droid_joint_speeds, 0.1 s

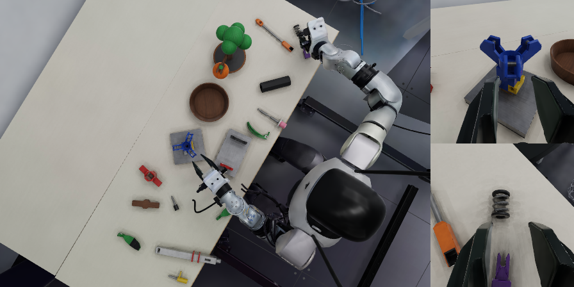R joints 2 -68 -7 8 88 32 -29, 264 -426 37, 57 -41 -71, -57 -82 1, 32. L joints -6 4 -3 -36 -2 45 -10, 322 107 96, 93 -28 -25, -28 -96 1, 25. Camera 293 65 1083, 2 -3 -100, -83 -56 0

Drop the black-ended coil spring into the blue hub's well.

[-0.30, 0.14, 0.25, 0.26, -0.20, -0.06, 0.10, 0.59, 0.00, 0.00, 0.00, 0.00, 0.00, 0.00, 0.00, 0.69]
